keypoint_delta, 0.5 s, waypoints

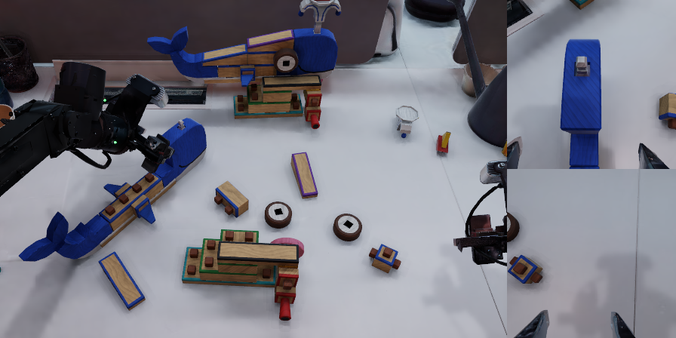R 341 539 332, -6 82 57, 100 0 10, 40. L -172 576 546, 43 71 55, 78 1 -63, 76. Camera 707, 1 77 64, 100 -1 0

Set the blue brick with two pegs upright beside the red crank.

R500500500505500500496500500 L557456480497515469499517485
